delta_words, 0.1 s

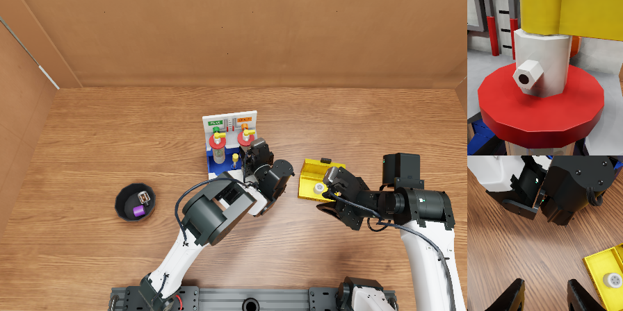R 215 683 229, -59 74 31, 50 4 87, 32. L 32 826 464, -44 10 89, 90 -1 45, 38. Camera 923, -1 89 46, 100 1 0

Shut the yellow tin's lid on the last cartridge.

R right 0 tipaway 0 close 1 L right 0 close 10
